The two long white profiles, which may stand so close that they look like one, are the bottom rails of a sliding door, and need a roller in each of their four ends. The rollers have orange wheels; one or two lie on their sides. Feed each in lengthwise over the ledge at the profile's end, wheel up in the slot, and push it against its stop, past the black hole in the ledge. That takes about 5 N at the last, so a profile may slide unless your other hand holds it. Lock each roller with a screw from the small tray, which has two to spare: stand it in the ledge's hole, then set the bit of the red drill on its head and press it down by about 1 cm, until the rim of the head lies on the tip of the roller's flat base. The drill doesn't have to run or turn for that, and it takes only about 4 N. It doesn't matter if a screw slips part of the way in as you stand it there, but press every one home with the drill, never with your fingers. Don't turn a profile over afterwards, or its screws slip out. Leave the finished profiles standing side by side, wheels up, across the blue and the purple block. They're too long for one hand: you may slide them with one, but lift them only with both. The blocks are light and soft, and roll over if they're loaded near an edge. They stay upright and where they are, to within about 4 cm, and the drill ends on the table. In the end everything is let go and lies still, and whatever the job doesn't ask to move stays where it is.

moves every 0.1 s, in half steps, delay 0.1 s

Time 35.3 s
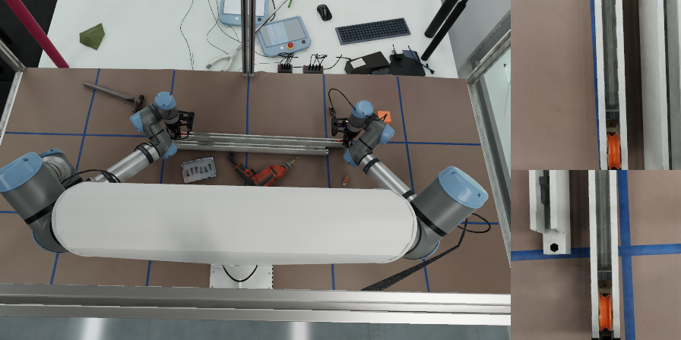C569 R617892441500600500505500600013 L415892448500600500492500400013

R508496497 L514498495
R508496497 L514496495
R508498497 L512496495
R508498497 L512498495
R508498497 L512498497
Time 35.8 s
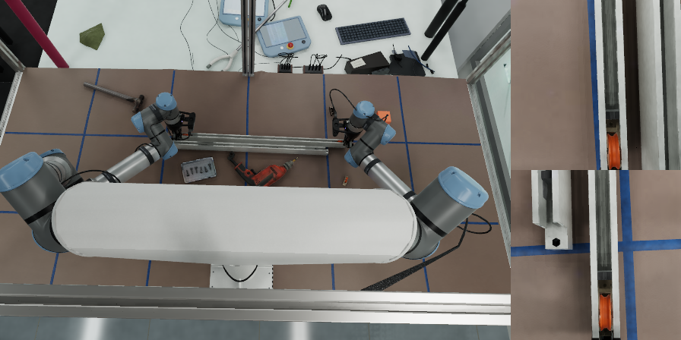C569 R618892440500600500505500600013 L416892448500600500492500400013

R508496497 L512498497
R508496497 L512498497
R506496500 L512498497
R504496500 L510498497
L508496499
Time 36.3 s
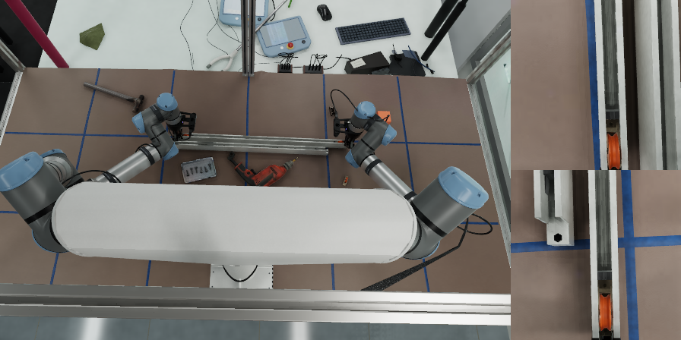C569 R619892440500600500505500600013 L417892447500600500492500400013

L506498500
L504498500
L504498500
L504498500
L504498502
L502498502
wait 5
R498498500500498500514 L502498500500500500514
R500498500500498500509 L500498500500500500509
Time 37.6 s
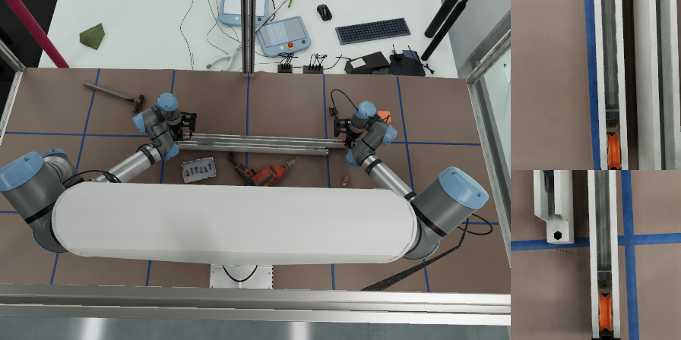C569 R620892440500600500505500600013 L417892447500600500492500400013

R500498500500498500509 L500498500500500500509
R502496500500498502509 L500498500500500500509
R506486500500500502508 L494490500
R510474499 L488480501
R512472501 L486478501
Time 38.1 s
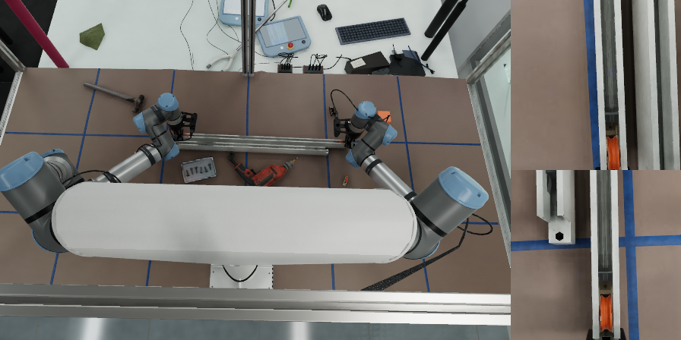C569 R619892440500600500504500600022 L418892447500600500492500400022

R514466499 L482470501
R516464499 L478464503
R516460499 L478458503
R518458499 L478456503
R514468499 L480466503
